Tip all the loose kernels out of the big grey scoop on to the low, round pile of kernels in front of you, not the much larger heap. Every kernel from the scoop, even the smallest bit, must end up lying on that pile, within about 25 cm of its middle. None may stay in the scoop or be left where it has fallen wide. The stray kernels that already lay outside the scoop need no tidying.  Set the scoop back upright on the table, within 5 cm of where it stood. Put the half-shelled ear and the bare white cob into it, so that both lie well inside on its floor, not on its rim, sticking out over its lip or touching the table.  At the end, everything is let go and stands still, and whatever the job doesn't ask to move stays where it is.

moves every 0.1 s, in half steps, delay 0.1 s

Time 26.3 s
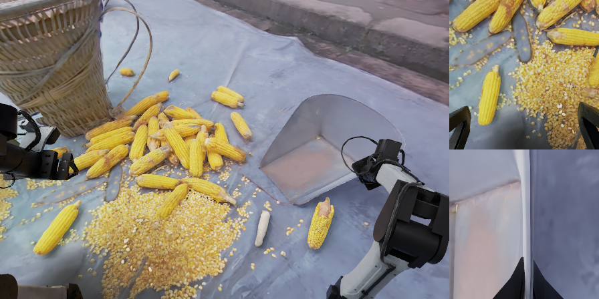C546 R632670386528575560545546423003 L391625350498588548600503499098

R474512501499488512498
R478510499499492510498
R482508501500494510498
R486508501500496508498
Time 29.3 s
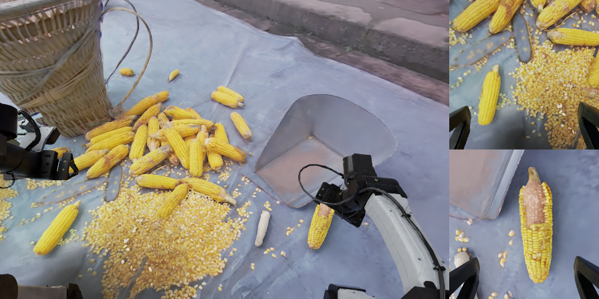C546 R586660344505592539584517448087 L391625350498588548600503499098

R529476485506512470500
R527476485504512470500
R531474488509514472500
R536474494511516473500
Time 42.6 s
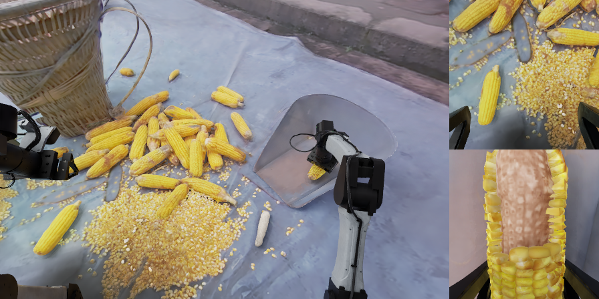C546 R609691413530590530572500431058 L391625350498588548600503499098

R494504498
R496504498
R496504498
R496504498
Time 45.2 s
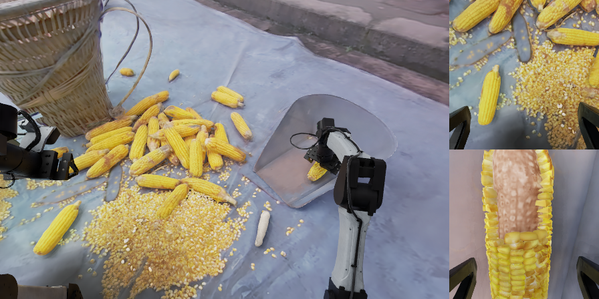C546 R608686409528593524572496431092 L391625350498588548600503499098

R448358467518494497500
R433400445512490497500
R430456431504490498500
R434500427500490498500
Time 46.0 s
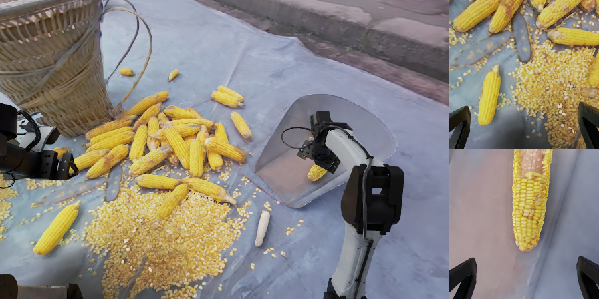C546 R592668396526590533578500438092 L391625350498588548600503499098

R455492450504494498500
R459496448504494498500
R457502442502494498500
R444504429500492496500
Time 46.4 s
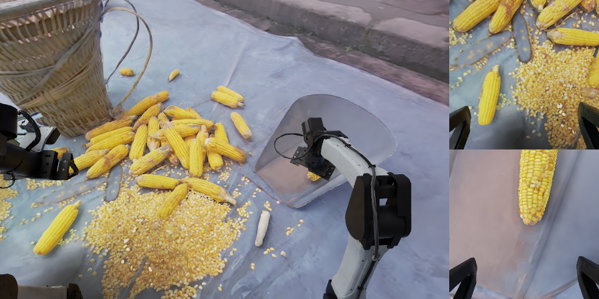C546 R584667388525590536582501442092 L391625350498588548600503499098

R457498448504494498500
R459500448504494498500
R457504442504494498500
R446506431502492496500
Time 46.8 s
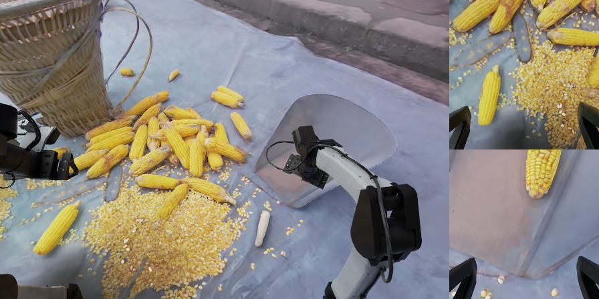C546 R575667379523589538585501447092 L391625350498588548600503499098

R461502448504496498500
R465504448504496498500
R461508442504496496500
R448508430502492496500
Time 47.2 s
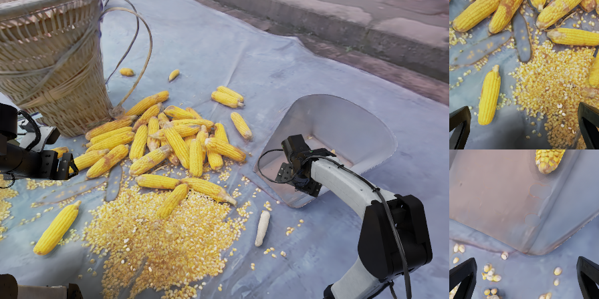C546 R567668371522589540588501452092 L391625350498588548600503499098

R463506450
R467506448504498498500
R465512436502498496500
R452512424502494496500
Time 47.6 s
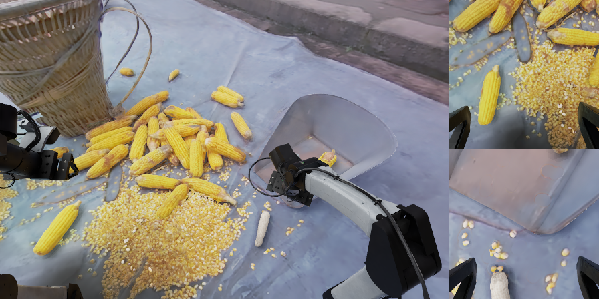C546 R558668364519588543590501457092 L391625350498588548600503499098

R471508445
R475510445502498496500
R471512439502498496500
R460514430500494496500
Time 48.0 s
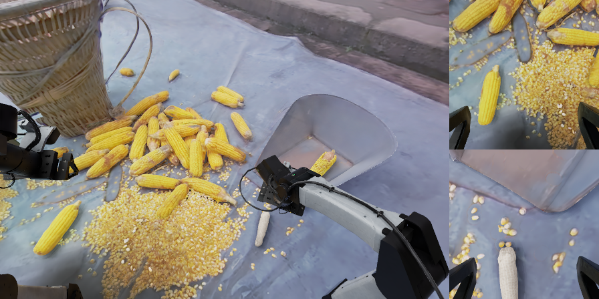C546 R550668355517587545592501462092 L391625350498588548600503499098

R473510447
R482510455502502496500
R488510459504502496500
R488510459502500496500
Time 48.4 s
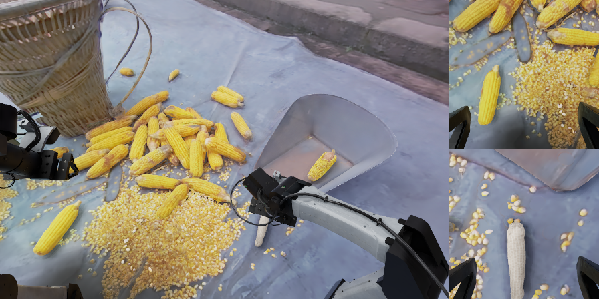C546 R542668347515587546594501466092 L391625350498588548600503499098

R494510464
R499508470502500496500
R501508474
R503510476502500494500
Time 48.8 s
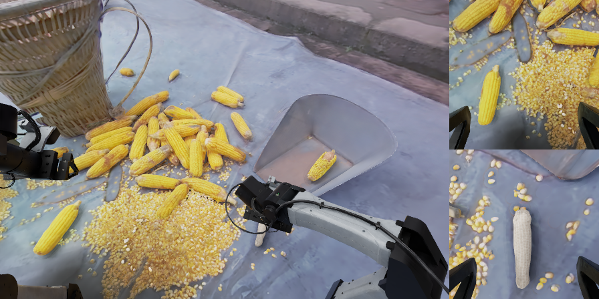C546 R538669343514587547595502468092 L391625350498588548600503499098

R505510478502500494500
R505510478502500494500
R505512476500500494500
R509510480500502494500
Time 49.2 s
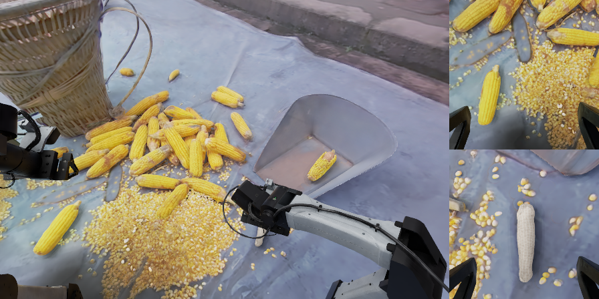C546 R536669341514587548595502469092 L391625350498588548600503499098

R513510485500502494500
R515510489500502494500
R516510491500500494500
R516510491500500494500
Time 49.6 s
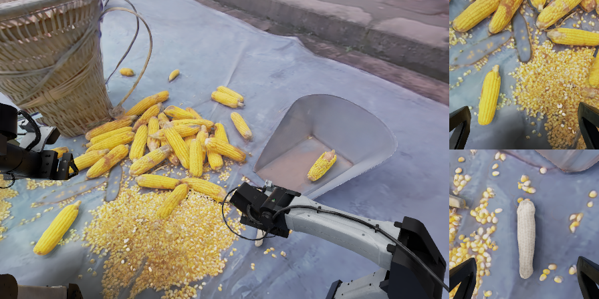C546 R535669340514587548595502468092 L391625350498588548600503499098

R516510491500500494500
R512506491
R506502496
hold
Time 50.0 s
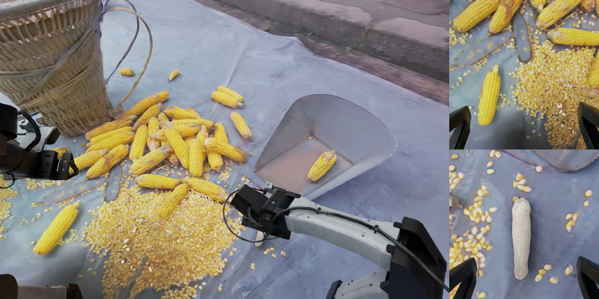C546 R537670339516587547595500468092 L391625350498588548600503499098

hold
hold
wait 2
R498528506500502500493
R497556512500502500493
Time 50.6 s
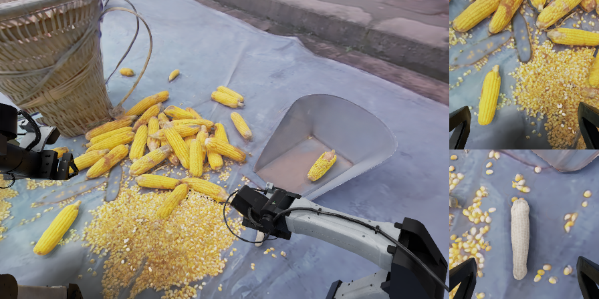C546 R537670339516586548595500468091 L391625350498588548600503499098

R497578520500502498486
R505586520496502494486
R509578520496502494486
R511556517496502494487
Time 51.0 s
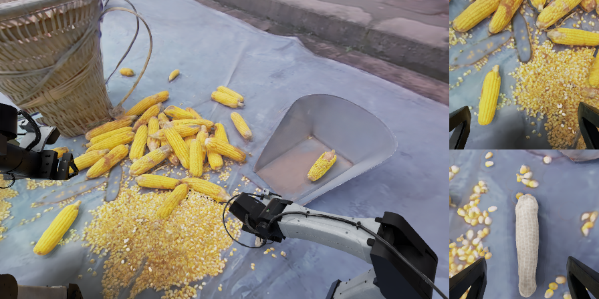C546 R536681341515586549595502468072 L391625350498588548600503499098

R511546515496500494491
R509542516
R511542515496500496500
R511538513496500496500
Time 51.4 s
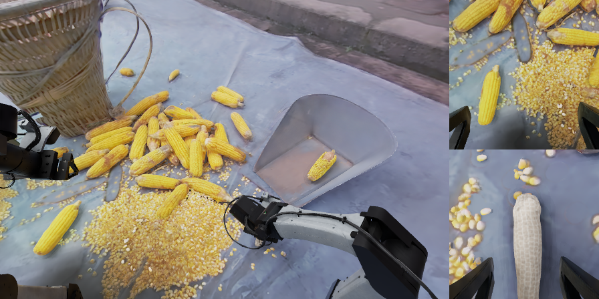C546 R536687343516586549594502467061 L391625350498588548600503499098

R511534511496500496500
R508532510494498496500
R508532510494498496500
R506532510494498496500
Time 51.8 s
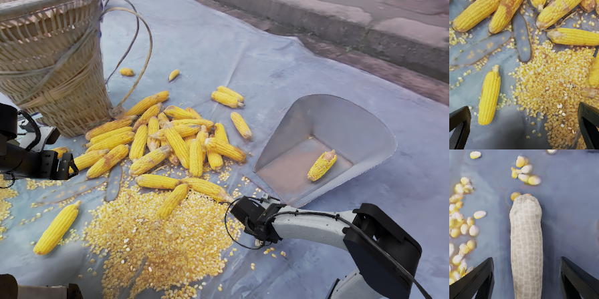C546 R537690344516585549594502467061 L391625350498588548600503499098

R506530508494498496500
R506524506494500496500
R506520504
R504516504
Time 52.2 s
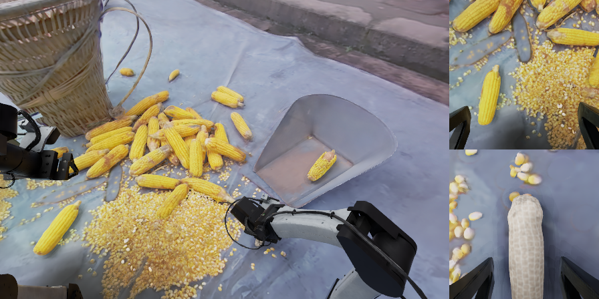C546 R537692345517586549594500467061 L391625350498588548600503499098

R504516504
R504516504
R504516504
R502510504
R498506502
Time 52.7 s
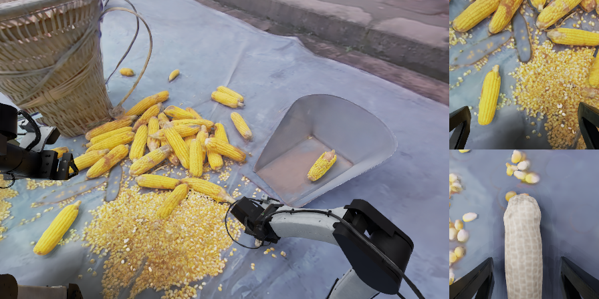C546 R538694345518586548594499466061 L391625350498588548600503499098

R496502502
R496502502
R496500502
hold
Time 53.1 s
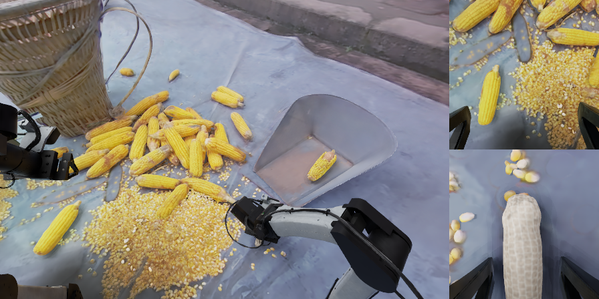C546 R538694345518586547594498467061 L391625350498588548600503499098

hold
hold
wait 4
R498498502502500502460
R498498502502500502460
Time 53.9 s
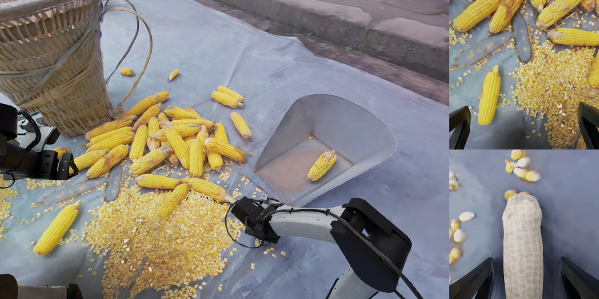C546 R538695345518586547594499467050 L391625350498588548600503499098

R500498500500500500461
R500498498500500500472
R500498500500500500474
R500498500500500500474
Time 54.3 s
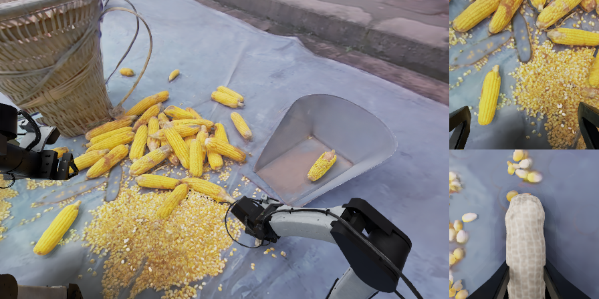C546 R538695346517586547594499467027 L391625350498588548600503499098

R500498500500500500474
R500458500
R500418500
R490382508506500506490
R483364517511500511490
R487406515510500509490
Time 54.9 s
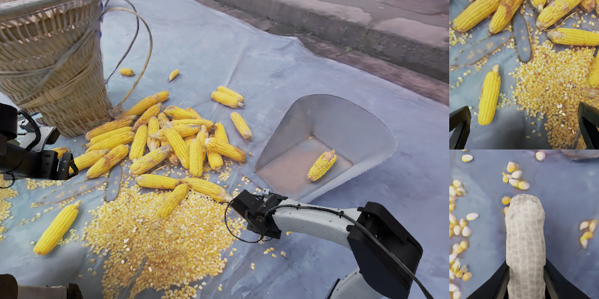C546 R539683344520587544594495467027 L391625350498588548600503499098

R491450510508500508490
R496482504
R498488502
R498488502
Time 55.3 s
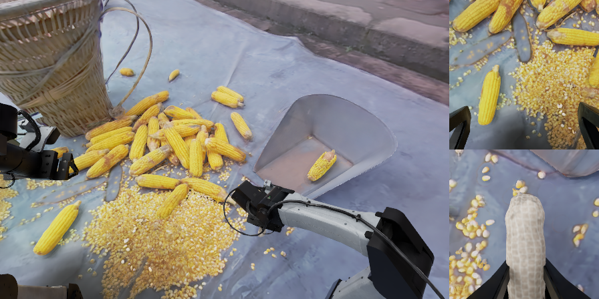C546 R538676346518587546594498467027 L391625350498588548600503499098

R498488502
R498488502
R498488502
R498490502
R500494502
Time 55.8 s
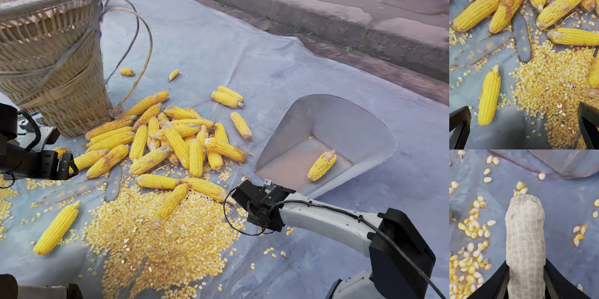C546 R538675346517586547594499467027 L391625350498588548600503499098

hold
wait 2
R515494525
R531488551500504500490
R533488554
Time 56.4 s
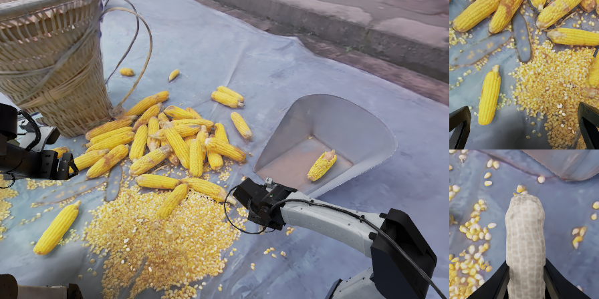C546 R539674348518586547594500465027 L391625350498588548600503499098

R529492561498502500490
R529498563496500498490
R536502570494502498490
R536506572494500498490
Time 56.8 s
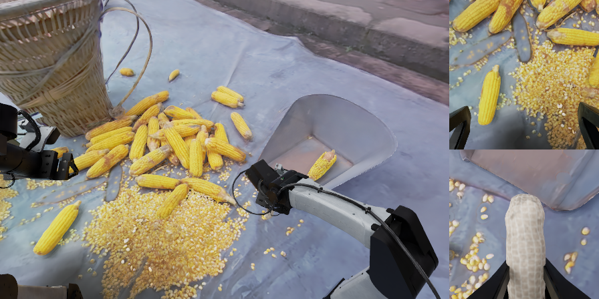C546 R546669358520585548592501460026 L391625350498588548600503499098

R536508574494500498490
R534508574494500498490
R534510572492500500490
R536512574494500500490
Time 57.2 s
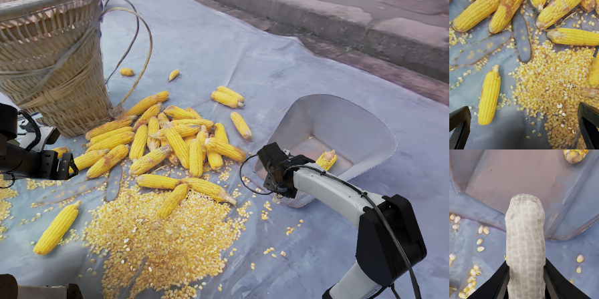C546 R554667371523585547590500456026 L391625350498588548600503499098

R536514574494500500490
R536518574492500500490
R536522576492500500490
R538524574492502502490
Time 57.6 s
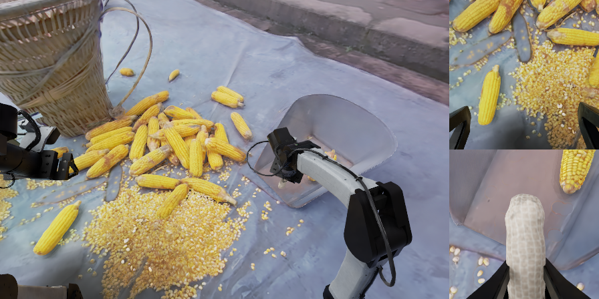C546 R561665384525585547588501453026 L391625350498588548600503499098

R538528570492502500490
R538530570492502502490
R538532570492502502490
R540534572490502502490
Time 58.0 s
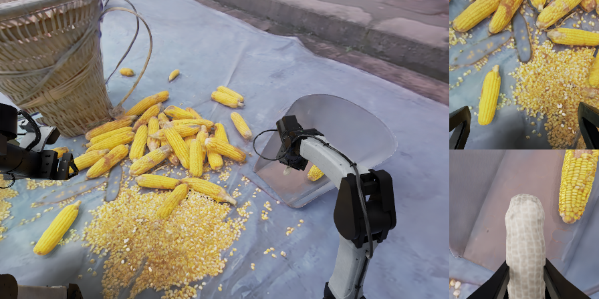C546 R569664397527585546586501449026 L391625350498588548600503499098

R540538572490502502490
R538540574492502502490
R535556568492502502490
R533570564492502502490
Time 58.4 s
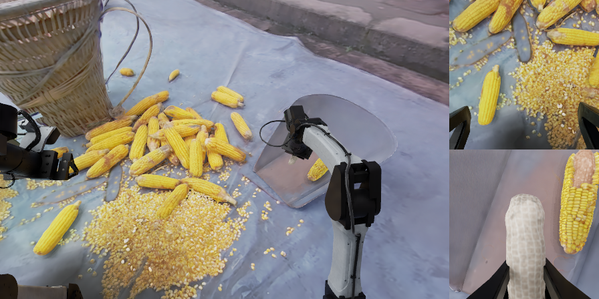C546 R577665409528585545584501446026 L391625350498588548600503499098

R533580558490500502490
R526596547490500502490
R520602533492498502490
R511600525494496504490
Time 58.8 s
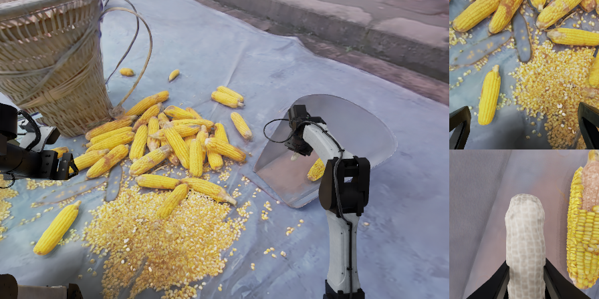C546 R583673419530585544582500443026 L391625350498588548600503499098

R507592516492496504490
R506594504488496503490
R506596500486498503490
R504592496486498503490
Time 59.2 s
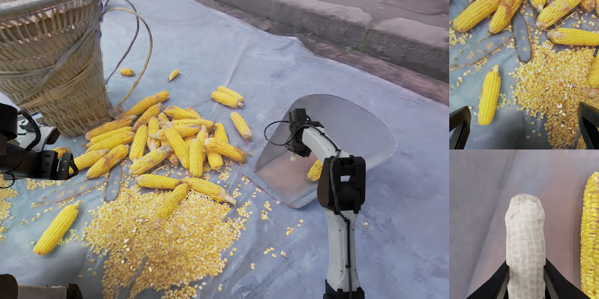C546 R584679424529584546583502444026 L391625350498588548600503499098

R504586494486498503490
R504580492488498503490
R502578492488498503490
R503580490486498503490
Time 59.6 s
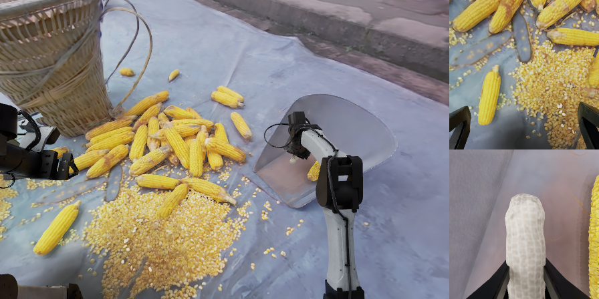C546 R585683425530584546583502444026 L391625350498588548600503499098

R503584490486498503490
R503580490486498505490
R501570488488498505490
R499564488488498505490
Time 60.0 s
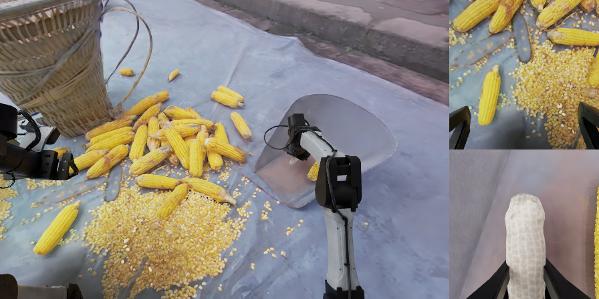C546 R585686425530584545583501444026 L391625350498588548600503499098

R499562486488498503490
R499562486488498503490
R499562486488498503490
R499554486488498503490
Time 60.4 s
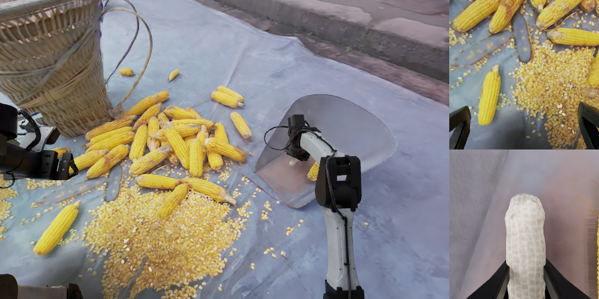C546 R585688425529585545583501444026 L391625350498588548600503499098

R500534492492498502490
R500512498
hold
hold
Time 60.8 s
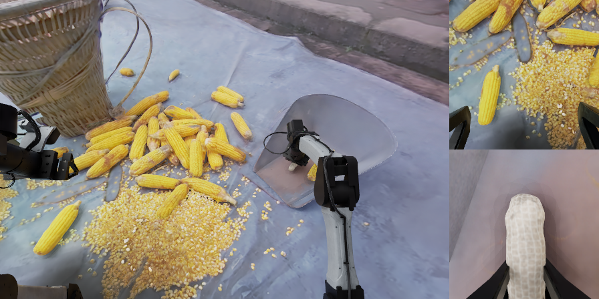C546 R585694424528587541583499445026 L391625350498588548600503499098

hold
R500496500
R500496500
R500496500
R500494502
R500494502
R500494502
R500494502
R500494502502500500540
R500494502502500500540
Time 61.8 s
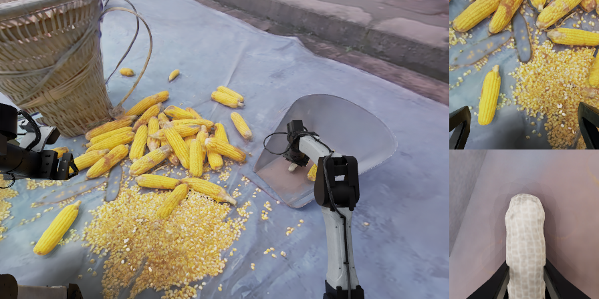C546 R585695424528587541583499445031 L391625350498588548600503499098

R500494502502500500529
R500496500
R500496500
hold
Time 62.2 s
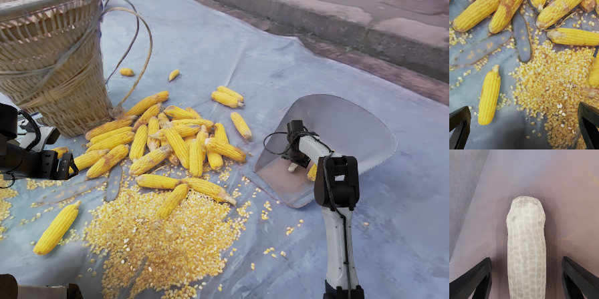C546 R585695424528587541583500445065 L391625350498588548600503499098

R500496500
R498472496
R494450492
R491412488
R486372493506500500500
